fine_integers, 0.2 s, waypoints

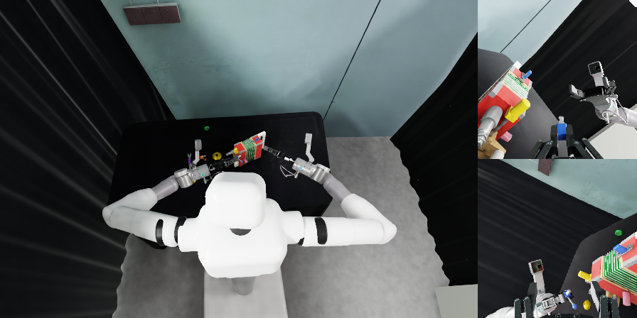R 425 -129 253, 49 87 2, 45 -23 -86, 71. L 403 19 194, 38 -93 2, -61 -23 76, 12. Camera -193 4 1278, 48 0 -88, 0 -100 0
42477,-12926,25334,-16048,-108,-8155,7116,40311,1928,19426,15959,-2591,8602,1213

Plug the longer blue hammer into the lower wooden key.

43365,-12731,25869,-16372,-1210,-8132,7204,40500,4453,17607,16283,-3354,9120,0
